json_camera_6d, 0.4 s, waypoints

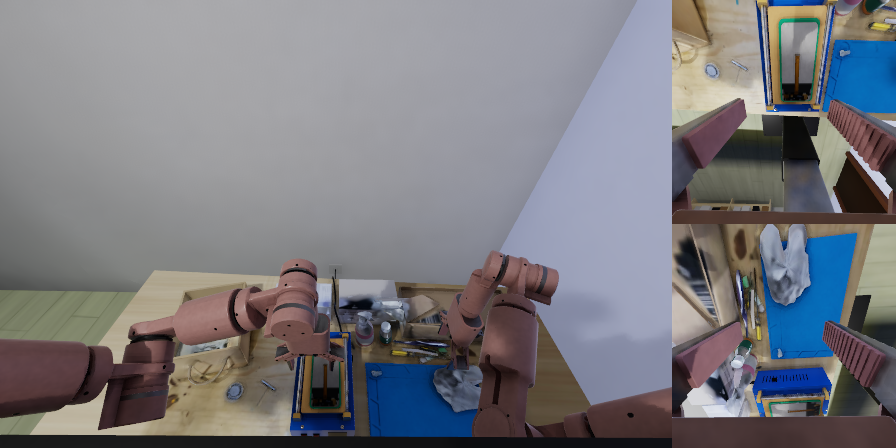R 286 330 697, 0 77 63, -6 63 -77, 81. L -55 329 617, 0 77 64, 100 1 -1, 81. Base. Camera 908, 0 -77 -64
{"right": {"position": [0.286, 0.330, 0.697], "rotation": [0.998, 0.037, -0.049, -0.062, 0.633, -0.771], "gripper": 0.081}, "left": {"position": [-0.055, 0.329, 0.617], "rotation": [0.015, -0.640, 0.768, 1.000, 0.007, -0.014], "gripper": 0.081}, "base": [0.000, 0.000, 0.000]}

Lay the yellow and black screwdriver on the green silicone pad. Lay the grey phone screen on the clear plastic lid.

{"right": {"position": [0.286, 0.330, 0.697], "rotation": [0.998, 0.038, -0.051, -0.063, 0.633, -0.771], "gripper": 0.081}, "left": {"position": [-0.055, 0.329, 0.618], "rotation": [0.016, -0.641, 0.767, 1.000, 0.006, -0.015], "gripper": 0.081}, "base": [0.019, -0.004, 0.000]}
